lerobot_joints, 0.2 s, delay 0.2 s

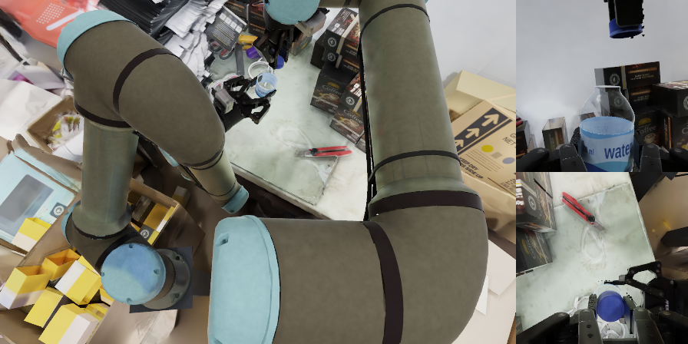R joints 83 -100 98 -89 -90 -45, 436 -125 323, 0 0 -100, -63 77 0, 30. L joints 45 -56 141 -261 -96 -172, 456 -103 202, 62 -78 -7, -78 -61 -12, 52. Camera -61 -37 865, 38 -4 -93, -7 -100 1
{"right_j1.pos": 83.2, "right_j2.pos": -99.5, "right_j3.pos": 98.1, "right_j4.pos": -89.5, "right_j5.pos": -90.2, "right_j6.pos": -45.1, "right_grip.pos": 35, "left_j1.pos": 44.6, "left_j2.pos": -55.8, "left_j3.pos": 140.8, "left_j4.pos": -261.2, "left_j5.pos": -96.1, "left_j6.pos": -172.0, "left_grip.pos": 60}

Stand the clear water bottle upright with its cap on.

{"right_j1.pos": 87.2, "right_j2.pos": -96.8, "right_j3.pos": 100.5, "right_j4.pos": -94.4, "right_j5.pos": -90.3, "right_j6.pos": -41.0, "right_grip.pos": 0, "left_j1.pos": 42.7, "left_j2.pos": -52.8, "left_j3.pos": 141.8, "left_j4.pos": -268.7, "left_j5.pos": -93.1, "left_j6.pos": -179.5, "left_grip.pos": 13}
